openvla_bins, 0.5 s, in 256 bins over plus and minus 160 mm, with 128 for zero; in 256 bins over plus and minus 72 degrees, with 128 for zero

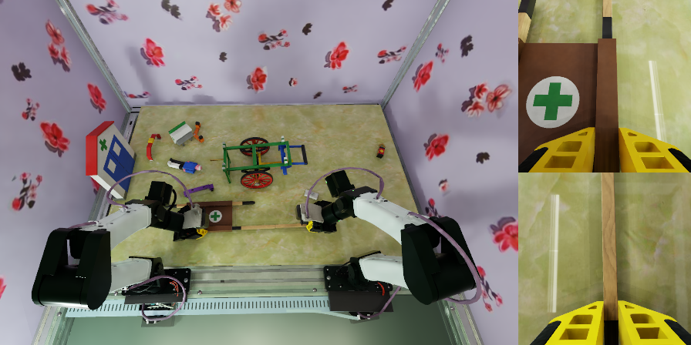R 169 173 847, -50 45 74, -5 -87 50, 10. L -182 184 835, 70 33 63, 5 86 -50, 17. Camera 847, 0 -50 -86

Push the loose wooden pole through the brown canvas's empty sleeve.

113 131 126 127 128 129 19 128 130 127 128 128 128 39
